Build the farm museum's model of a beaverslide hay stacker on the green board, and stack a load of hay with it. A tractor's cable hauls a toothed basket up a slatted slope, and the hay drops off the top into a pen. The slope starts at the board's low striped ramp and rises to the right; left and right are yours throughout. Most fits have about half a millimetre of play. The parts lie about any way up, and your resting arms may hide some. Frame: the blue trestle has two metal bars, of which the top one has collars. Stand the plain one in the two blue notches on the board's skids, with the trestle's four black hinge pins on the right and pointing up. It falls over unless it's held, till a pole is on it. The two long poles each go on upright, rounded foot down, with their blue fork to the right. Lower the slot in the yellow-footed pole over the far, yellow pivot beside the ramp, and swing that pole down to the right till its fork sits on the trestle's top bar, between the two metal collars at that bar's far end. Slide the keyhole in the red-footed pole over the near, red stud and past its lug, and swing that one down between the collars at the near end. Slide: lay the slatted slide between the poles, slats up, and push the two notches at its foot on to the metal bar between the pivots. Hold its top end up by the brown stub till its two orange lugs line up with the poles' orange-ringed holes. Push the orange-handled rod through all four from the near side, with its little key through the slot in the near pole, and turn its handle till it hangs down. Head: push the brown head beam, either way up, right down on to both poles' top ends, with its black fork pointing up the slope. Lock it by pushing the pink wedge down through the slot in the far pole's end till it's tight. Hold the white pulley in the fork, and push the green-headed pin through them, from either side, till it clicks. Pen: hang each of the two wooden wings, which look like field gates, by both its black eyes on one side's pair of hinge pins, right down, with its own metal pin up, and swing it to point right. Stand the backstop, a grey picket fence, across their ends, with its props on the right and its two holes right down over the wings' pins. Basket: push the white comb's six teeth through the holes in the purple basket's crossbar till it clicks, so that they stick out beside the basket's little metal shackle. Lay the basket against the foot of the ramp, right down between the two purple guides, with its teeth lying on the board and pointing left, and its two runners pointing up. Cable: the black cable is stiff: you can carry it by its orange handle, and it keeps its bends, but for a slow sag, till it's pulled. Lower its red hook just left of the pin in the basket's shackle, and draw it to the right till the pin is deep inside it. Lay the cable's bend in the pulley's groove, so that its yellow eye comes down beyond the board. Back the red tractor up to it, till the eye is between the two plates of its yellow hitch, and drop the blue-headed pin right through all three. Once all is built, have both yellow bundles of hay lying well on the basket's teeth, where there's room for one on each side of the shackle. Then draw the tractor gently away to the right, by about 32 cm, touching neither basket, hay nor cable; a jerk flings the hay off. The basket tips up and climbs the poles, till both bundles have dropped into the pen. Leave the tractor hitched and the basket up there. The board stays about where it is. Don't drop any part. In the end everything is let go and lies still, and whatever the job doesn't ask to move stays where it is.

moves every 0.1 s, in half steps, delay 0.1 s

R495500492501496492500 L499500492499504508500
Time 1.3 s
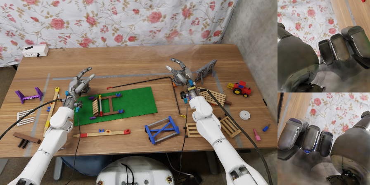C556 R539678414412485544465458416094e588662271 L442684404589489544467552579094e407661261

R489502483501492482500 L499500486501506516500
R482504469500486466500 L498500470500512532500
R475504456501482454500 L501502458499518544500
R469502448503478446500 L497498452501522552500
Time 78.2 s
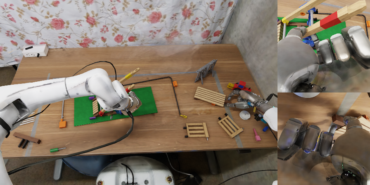C556 R623718384457588520459501409024e610646263 L477685370464537586578563506013e408608312

R492510503 L508508505499500508490
R492508501500500502494 L508508503499500508490
R494508504500500502494 L508508505499500510490
R492510503 L508510503497500508490
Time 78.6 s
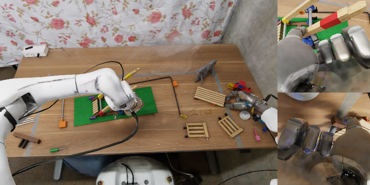C556 R622719384456587520458500409018e609647264 L478687370462535585574568505013e414605315

R494506502500500500482 L508510503497500508490e531476514
R496502502500500500482 L510512501497500510490e539472517
R496502500500500500493 L510510501499500510490
R496502500500500500493 L508508501
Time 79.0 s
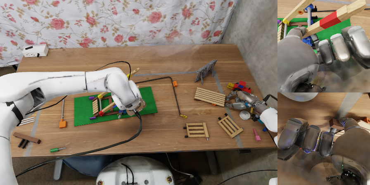C556 R622720385456587521458501409009e609647265 L480688370460534585569572505012e419602318

R496504500500500500493 L502504500
hold
hold
hold
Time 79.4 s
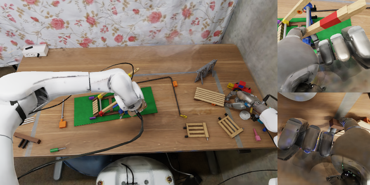C556 R622720385456587521458501409009e609647265 L480689371459533585569572505012e421602318

hold
L502502500498500500518
L502502500498500500518
L500500498500500500514
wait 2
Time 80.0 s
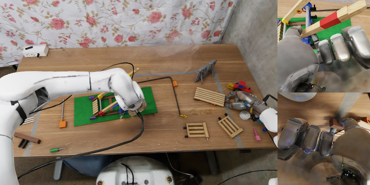C556 R622720385456587521458501409009e609647265 L480689370459534585569572505026e422602318

hold
hold
R500480500
R500460500
R502434500 L505494490
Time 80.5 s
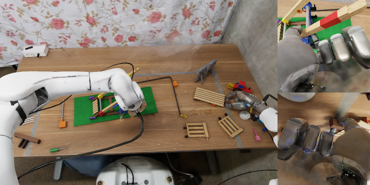C556 R621718384456588519459499409009e610647262 L480689370459534585569572505026e422602318

R508416505 L509490481
R490406505500498500493 L520482463e506480504
R472402504498496502493 L529476450500502498500e508476505
R438392504494490504493 L514470469489498481500
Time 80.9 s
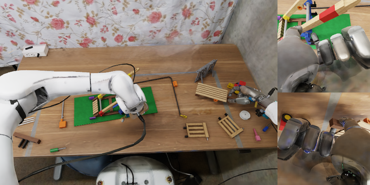C556 R618703384454587517459497409009e612645257 L483686363459535584569572504026e419600317

R416388505490488505493 L495466492480492465500
R397388507492484503493 L475458518477484452500
R391394505492482501493 L479464517475484448500
R385400505492480499493e518466525 L473472518475482448500
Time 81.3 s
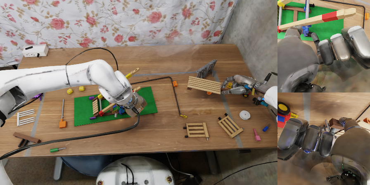C556 R600685383451587504468486406009e615642256 L480681363467560573588548500026e405598311

R381402506492478499493e520460539 L475476516475482448500
R377414504492476495493 L471480520475478448506
R373420504494474494493 L471482522477476448506
R368424504497472490493 L467486522479472449505
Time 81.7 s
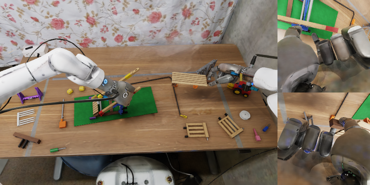C556 R576670384452587491482480404009e617636265 L475677365485581556599514507031e390601300

R365430505499472486493 L465490522479470449500
R362440503501472484493 L465494518479470449500
R358448503503472480493 L463498520481468449500
R354460501506474476493 L461502520485464451500e470540440
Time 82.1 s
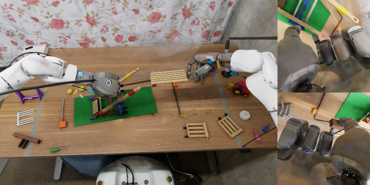C556 R551660384466592482496479402009e614631280 L469675368507590543594480528033e381606289

R348468498508474476493e462466600 L461508520487462453500e472540438
R344482496508474474493e451466601 L461510516491460455506
R352492496512476469493 L459512517493456457506
R346506492514478467493 L461520512494454462505
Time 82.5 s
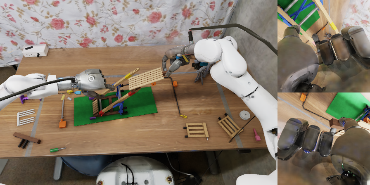C556 R524657385487598484507485401009e603627298 L461676372525588541570455555037e376612276

R344516490514480467493 L465524510498454464500
R346530488516484467493e394466591 L463530508502452468500
R354540489518488465493e384456583 L464536506504448472500
R376550492518490465493 L466542504509446479500
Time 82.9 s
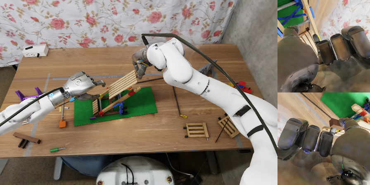C556 R495662385511599497513495401009e583624314 L452680377527580553534440573039e373617265

R388556489516494469493 L468546504513446485500
R418556493514498477493 L470550502514452493500e518566475
R436552494511498483493e417472521 L476548502516458499500e527580484
R464540500507500486493e445464518 L476540506516464503500
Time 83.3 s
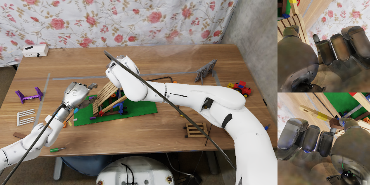C556 R476673382527596506515502401009e563621322 L444689379509572569504431572039e375627260

R478522507507500488493 L477536509516472505500
R492508505 L482530507512482507500
R498502504 L488528503506488506500
R502498504e501476508 L494514504504494502500
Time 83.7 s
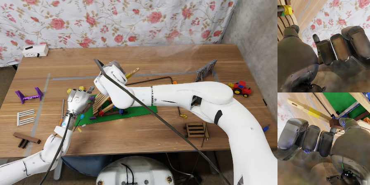C556 R473676383532594509516504401009e557618324 L441695380496566575497425566039e380637259

R502498504e501476508 L500506502
R502492506
R500494502
hold
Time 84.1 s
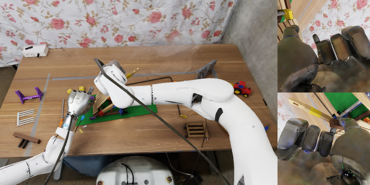C556 R473675383532594510516505401009e557616324 L441695380496566575496425566039e381638260

hold
hold
hold
hold
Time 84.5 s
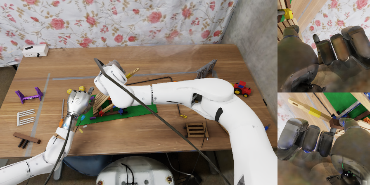C556 R473675383532594509516504401009e557615324 L441695380496566575496425566039e381638260

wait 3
R506508506500498500493
R509516513498494500493
R513520513496494500493
R511516513e512486505
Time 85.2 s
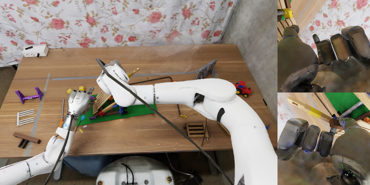C556 R475678385531594510519504402009e559615324 L441695380496566575496425566039e381638260

R511514511498498500493e506480506
R509506511
R510508505
R508512501
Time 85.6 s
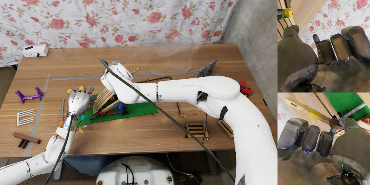C556 R476679386531595509520503402009e560614325 L441695380496566575496425566039e381638260

R510514501
R508514501e502490502
R504508500e500488504
R504500502
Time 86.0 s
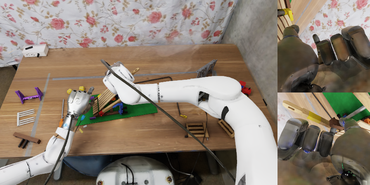C556 R477682386531595509520502402009e561613325 L441695380496566575496425566039e381638260

hold
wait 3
R498502500502500496493
R494504498505500492493
R490508495502500494493
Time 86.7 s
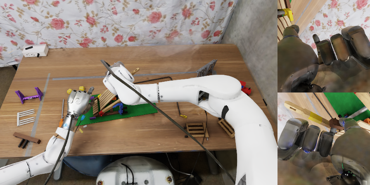C556 R477682386533594510520504402009e560612325 L441695380496566575496425566039e381638260

R490508499
R496506506e488488503
R496504506e490484503
R498498506502502498493
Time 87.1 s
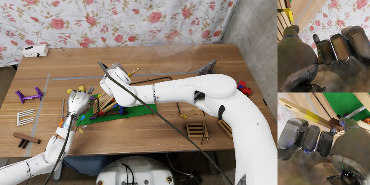C556 R476683387534593510520503402009e558612325 L441695380496566575496425566039e381638260

R498500500504502498493
R498504494504502500493
R499504492504504500493
R499504490
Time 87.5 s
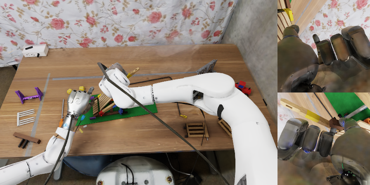C556 R476683386534593512518506402009e556611326 L441695380496566575496425566039e381638260

R497504488504502500493
R497504492
R496504494
R498502498
